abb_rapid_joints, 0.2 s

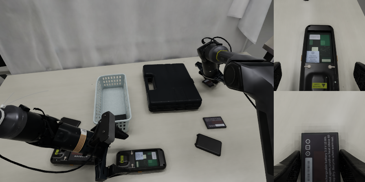R joints -5 148 -121 -31 55 72, 552 -448 24, 24 -45 -86, -89 -46 -1, 50. L joints -36 108 -39 77 -40 -32, 204 -20 67, 1 -77 -64, -100 0 -2, 98. Camera -13 -37 516, 72 -6 -69, -9 -100 0
T_ROB_R: MoveAbsJ [-5.3,148.4,-121.1,-30.7,54.5,72.1], vmax, fine, tool0;
T_ROB_R: g_MoveTo 49.5;
T_ROB_L: MoveAbsJ [-36.4,108.5,-38.5,77.1,-39.8,-32.0], vmax, fine, tool0;
T_ROB_L: g_MoveTo 98.3;

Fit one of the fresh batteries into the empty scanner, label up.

T_ROB_R: MoveAbsJ [-3.9,136.3,-109.6,-26.1,54.9,62.4], vmax, fine, tool0;
T_ROB_R: g_MoveTo 42.6;
T_ROB_L: MoveAbsJ [-26.4,97.4,-30.9,81.7,-42.5,-30.1], vmax, fine, tool0;
T_ROB_L: g_MoveTo 99.8;
